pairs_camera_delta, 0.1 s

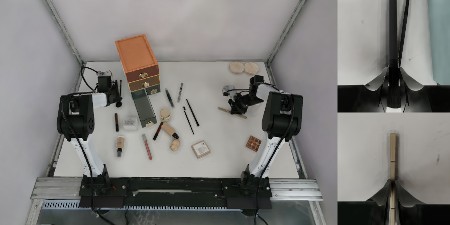R 332 -7 1071, -51 23 83, 41 -78 47, 6. L -281 -84 1123, -2 -24 97, 96 -29 -5, 16. Camera 940, -1 -51 -86

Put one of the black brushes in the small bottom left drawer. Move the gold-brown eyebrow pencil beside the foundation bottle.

R: position x=+0 y=-3 z=+5 rotation rx=+0.0 ry=+0.0 rz=-0.1 grip=-6 | L: position x=-5 y=+3 z=-6 rotation rx=-1.8 ry=-0.4 rz=-0.3 grip=-16
